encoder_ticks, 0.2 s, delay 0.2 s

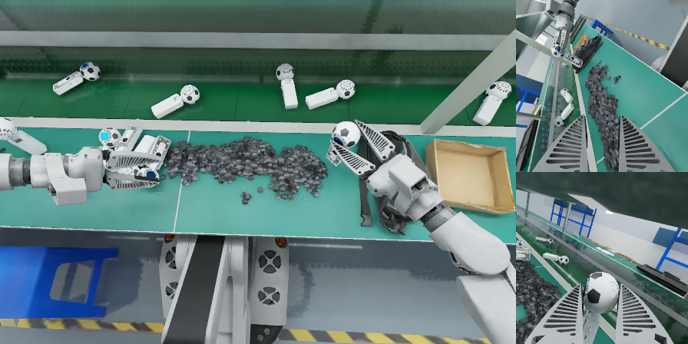R joints -103 -70 -8 -80 48 33 30, 569 -370 216, 82 55 -19, 58 -75 33, 63. L joints 72 65 28 -94 4 -40 -42, 487 111 161, 27 -80 -54, -61 29 -74, 55. Camera 237 -184 766, 39 4 -92, 4 -100 -3
871,1250,1959,1140,2598,2422,2395,63,2864,2783,2367,977,2092,1598,1572,55

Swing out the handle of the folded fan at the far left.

937,1345,1929,1205,2556,2378,2337,22,2906,2887,2266,1006,2319,1450,1687,56
